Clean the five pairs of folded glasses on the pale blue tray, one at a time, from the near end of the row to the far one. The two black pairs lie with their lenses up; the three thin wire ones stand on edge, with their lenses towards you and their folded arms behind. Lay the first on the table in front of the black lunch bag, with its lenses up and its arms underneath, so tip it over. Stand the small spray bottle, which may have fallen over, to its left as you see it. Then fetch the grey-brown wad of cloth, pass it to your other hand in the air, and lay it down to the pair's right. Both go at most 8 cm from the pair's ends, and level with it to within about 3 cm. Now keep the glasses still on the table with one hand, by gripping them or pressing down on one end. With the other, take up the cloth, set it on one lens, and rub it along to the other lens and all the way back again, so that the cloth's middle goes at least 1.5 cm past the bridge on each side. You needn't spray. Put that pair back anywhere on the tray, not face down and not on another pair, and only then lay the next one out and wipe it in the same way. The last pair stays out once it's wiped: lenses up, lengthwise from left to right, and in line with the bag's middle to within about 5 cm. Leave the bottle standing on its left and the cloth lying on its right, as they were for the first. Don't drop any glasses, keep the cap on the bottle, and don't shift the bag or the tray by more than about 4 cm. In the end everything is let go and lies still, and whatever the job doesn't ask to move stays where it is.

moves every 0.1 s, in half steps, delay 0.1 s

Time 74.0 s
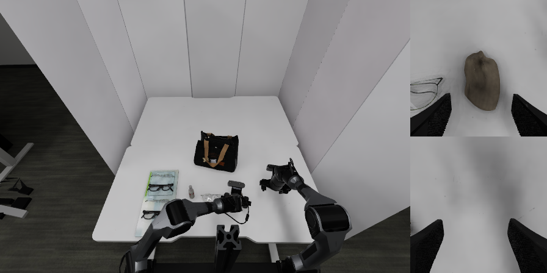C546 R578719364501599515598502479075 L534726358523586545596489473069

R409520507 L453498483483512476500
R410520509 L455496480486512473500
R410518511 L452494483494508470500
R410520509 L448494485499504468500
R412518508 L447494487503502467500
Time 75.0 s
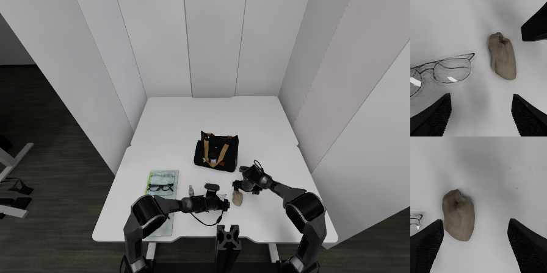C546 R548724367501599517598503479075 L517725353551578537586460467069

R497506499 L494498502
R499506498 L494498502
R499506498 L494498502
L496498501
hold
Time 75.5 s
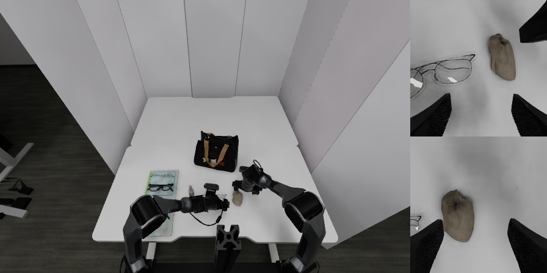C546 R549725367502599515598501478075 L517725353551578537585460467069

hold
hold
R470506506 L482500498500494489500
R443514512500504500500 L464500496503490478500
R446514511 L469500496503490480500
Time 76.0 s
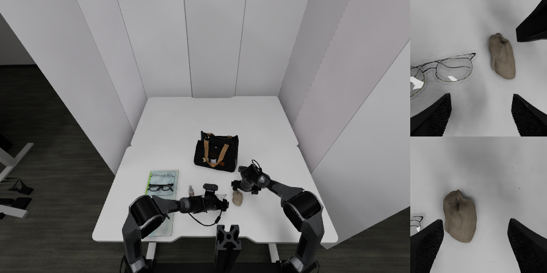C546 R546725367502599515598501478075 L515725352553576537584457468069

R470508505 L465498504519486487500
R492502501 L462496507529482492500
L457496511537482504500
L458496513539482509500
L461494516540484515500
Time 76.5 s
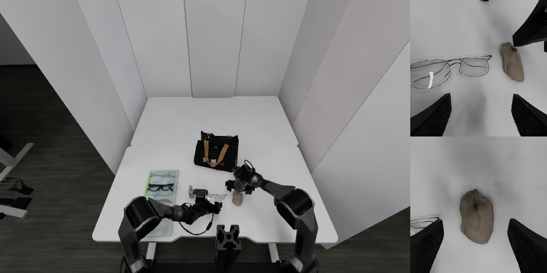C546 R540727368502599515597501477075 L506726352552565555585457470069

L461496516539484520500
L461500516535484521500
L462506514529486521500
L468508512522488520500
L476508509518492515500
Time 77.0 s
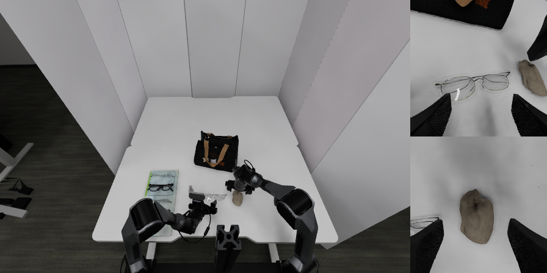C546 R540727368503599515597501477075 L500724355541555573591472470069

L479508507515492512500
L481510507514494510500
L481510505512494510500
L481510505512494510500
L484508504510494509500
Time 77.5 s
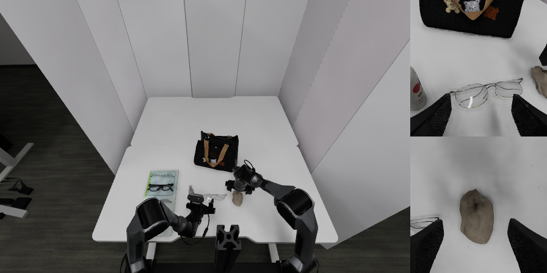C546 R540727368503599515597501477075 L496724357534549580594481472069

L490508502507496508500
L493508498502498506500
L495510498
L496510495
L496510495
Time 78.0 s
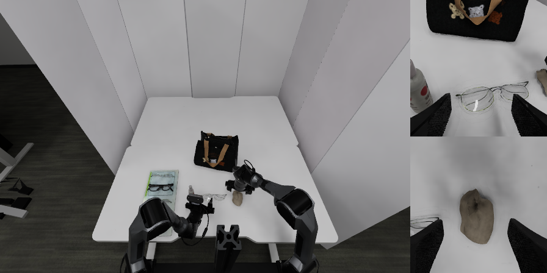C546 R540727368503599515597501477075 L495724358532546583595484473069

L496510495
L497508497
L499506498
hold
hold
hold
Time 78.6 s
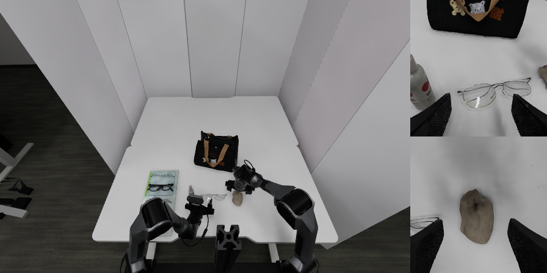C546 R540727368503599515597501477075 L494725358531547583595486473069

hold
L500498500500500500460
L500498500500500500460
L500500500500500500460
L500500500500500500465
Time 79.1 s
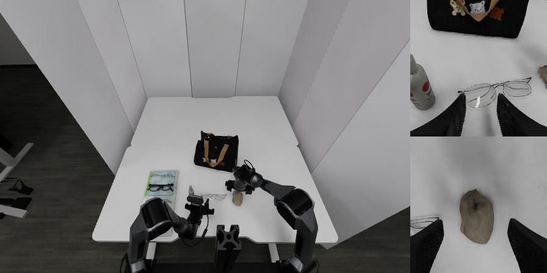C546 R540727368503599515597501477075 L494725358530547583595486473029

L500498500500500500478
L500498500
L500500500
L502500499
hold
R502520506 L496506518501504502500
R504536511 L493514534501508504500
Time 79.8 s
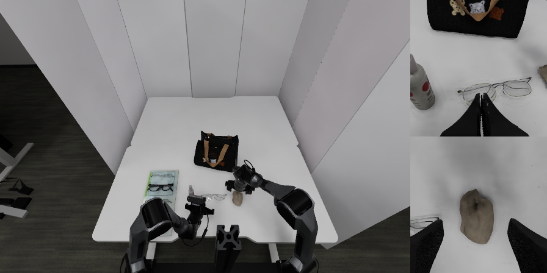C546 R541727368503599515597501477075 L494725358530547583595486473000

R507546512500502500500 L490518542500510506500
R504536511 L498514529499510503500
R505532507 L503516520498508501500
R503528503 L505518515498506501500
R503528503 L504520516
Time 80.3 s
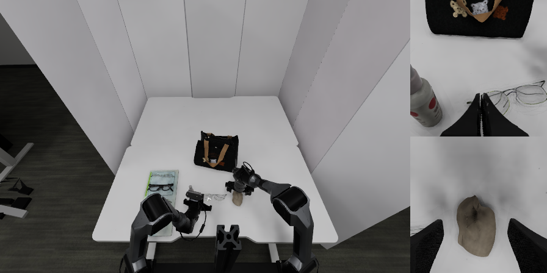C546 R541733370503599515597500476075 L492728364532548582594490468000

R503528501 L504516516498504501500
R503526501 L504514516
R504524501 L504512516
R504524501 L501514515497504499500
R503522501 L502512512
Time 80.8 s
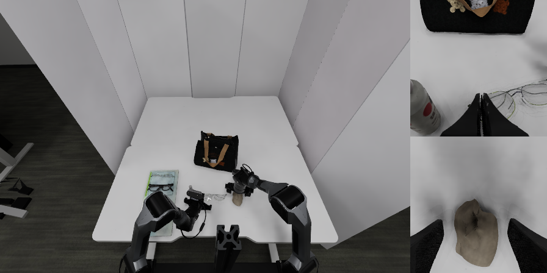C546 R541738370503599515597501476075 L492731366534549581594491466000

R502516499 L503508508
R502510499 L504506505
R504508499 L503504503
R504506499 L503504503
R504506499 L503502503
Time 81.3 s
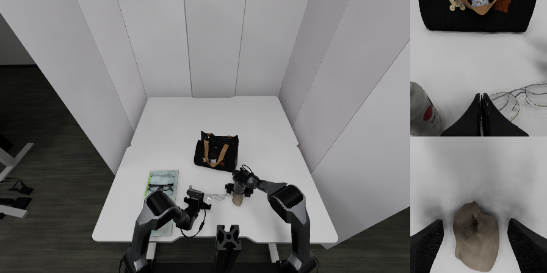C546 R541739370503599515597501476075 L492732367534549580593491466000

R504506499 L501502504
R502504499 L501502504
hold
hold
hold
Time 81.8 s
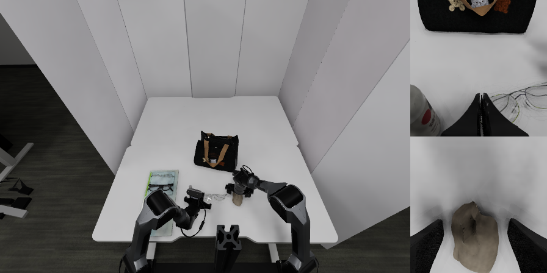C546 R542740370503599515597501476075 L492732368535549580593490466000

hold
hold
hold
R500500500500500500467
R500500500500500500467
R500500500500500500481
